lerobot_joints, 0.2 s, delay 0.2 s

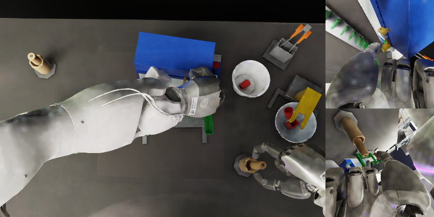R joints 68 -90 -17 117 -86 -17 18, 296 -208 132, -3 67 -74, -100 -3 1, 32, tips -54 -66 200, -50 -105 199, -29 -70 100, -9 -76 95, 9 -85 85. L joints 103 -10 -48 82 -129 -18 -8, 479 -80 110, 52 -13 -84, 15 -96 24, 29, tips -46 78 194, -44 115 194, -23 78 97, -4 79 90, 17 85 83. Camera 302 11 866, 16 1 -99, 4 -100 -1
{"right_j1.pos": 68.3, "right_j2.pos": -89.9, "right_j3.pos": -17.1, "right_j4.pos": 116.5, "right_j5.pos": -85.8, "right_j6.pos": -17.0, "right_j7.pos": 17.8, "right_grip.pos": 34, "right_thumb_x.pos": -53.9, "right_thumb_y.pos": -66.1, "right_thumb_z.pos": 200.1, "right_index_x.pos": -50.4, "right_index_y.pos": -105.4, "right_index_z.pos": 199.4, "right_middle_x.pos": -29.2, "right_middle_y.pos": -70.4, "right_middle_z.pos": 100.1, "right_ring_x.pos": -9.1, "right_ring_y.pos": -75.5, "right_ring_z.pos": 95.1, "right_little_x.pos": 8.5, "right_little_y.pos": -84.8, "right_little_z.pos": 84.6, "left_j1.pos": 103.0, "left_j2.pos": -10.2, "left_j3.pos": -47.5, "left_j4.pos": 81.6, "left_j5.pos": -128.6, "left_j6.pos": -18.1, "left_j7.pos": -7.6, "left_grip.pos": 29, "left_thumb_x.pos": -46.5, "left_thumb_y.pos": 78.1, "left_thumb_z.pos": 193.9, "left_index_x.pos": -44.2, "left_index_y.pos": 114.6, "left_index_z.pos": 194.0, "left_middle_x.pos": -23.4, "left_middle_y.pos": 77.6, "left_middle_z.pos": 97.3, "left_ring_x.pos": -3.7, "left_ring_y.pos": 78.9, "left_ring_z.pos": 90.5, "left_little_x.pos": 16.5, "left_little_y.pos": 85.3, "left_little_z.pos": 83.3}

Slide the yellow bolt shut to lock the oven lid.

{"right_j1.pos": 68.3, "right_j2.pos": -89.9, "right_j3.pos": -17.1, "right_j4.pos": 116.5, "right_j5.pos": -85.8, "right_j6.pos": -17.0, "right_j7.pos": 17.8, "right_grip.pos": 36, "right_thumb_x.pos": -53.8, "right_thumb_y.pos": -66.5, "right_thumb_z.pos": 199.9, "right_index_x.pos": -50.1, "right_index_y.pos": -104.8, "right_index_z.pos": 199.2, "right_middle_x.pos": -29.2, "right_middle_y.pos": -70.4, "right_middle_z.pos": 100.1, "right_ring_x.pos": -9.1, "right_ring_y.pos": -75.5, "right_ring_z.pos": 95.1, "right_little_x.pos": 8.5, "right_little_y.pos": -84.8, "right_little_z.pos": 84.6, "left_j1.pos": 102.1, "left_j2.pos": -9.8, "left_j3.pos": -47.8, "left_j4.pos": 80.8, "left_j5.pos": -129.1, "left_j6.pos": -18.5, "left_j7.pos": -8.0, "left_grip.pos": 28, "left_thumb_x.pos": -46.5, "left_thumb_y.pos": 78.0, "left_thumb_z.pos": 193.9, "left_index_x.pos": -44.2, "left_index_y.pos": 114.6, "left_index_z.pos": 194.0, "left_middle_x.pos": -23.5, "left_middle_y.pos": 77.7, "left_middle_z.pos": 97.2, "left_ring_x.pos": -3.6, "left_ring_y.pos": 78.7, "left_ring_z.pos": 90.6, "left_little_x.pos": 16.5, "left_little_y.pos": 85.4, "left_little_z.pos": 83.3}
